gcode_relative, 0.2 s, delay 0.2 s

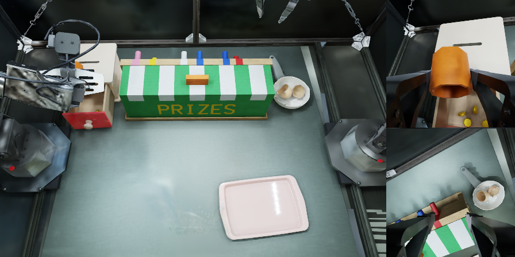R 299 -193 242, 1 1 -100, -45 -89 -1, 45. L 173 331 164, 74 27 -61, 14 -96 -25, 48. Camera -289 26 770, 44 -1 -90, -2 -100 1

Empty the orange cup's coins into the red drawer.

T1 G91 G1 X0.0 Y0.0 Z0.0 A0.0 B0.0 C0.0 S44.6
T2 G91 G1 X-50.5 Y-18.6 Z-2.5 A4.3 B17.4 C-6.7 S40.5
